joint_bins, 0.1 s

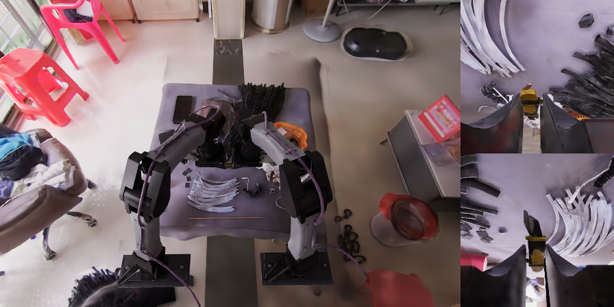R joints 22 111 87 -63 -6 112, 338 -38 84, 0 11 -99, -100 0 0, 21. L joints -26 114 91 -65 5 -117, 339 10 84, 0 -9 -100, 100 1 0, 23. Camera -86 -23 886, 51 1 -86, -1 -100 -1

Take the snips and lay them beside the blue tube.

128 128 128 128 128 128 129 128 128 128 128 128 128 23
